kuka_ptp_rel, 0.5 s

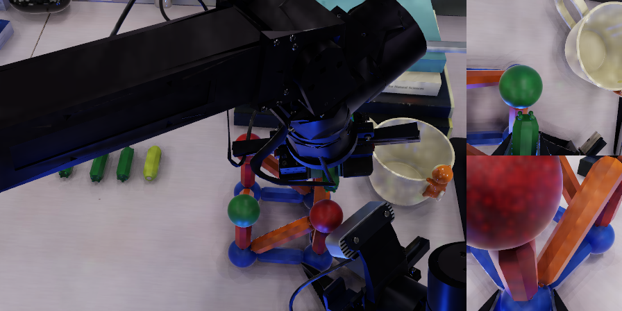R joints 24 106 16 68 -20 -9, 302 -92 19, 62 68 -38, 74 -67 0, 34. L joints -51 127 121 -60 -11 -53, 349 -88 124, 35 -19 -92, 2 -98 21, 17. Camera -41 -26 609, 63 6 -77, 10 -100 0

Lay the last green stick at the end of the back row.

R: GRIP(0.0)
L: PTP_REL {A1 4.68, A2 -6.72, A3 -3.04, A4 -4.45, A5 0.31, A6 5.31}
L: GRIP(0.0)
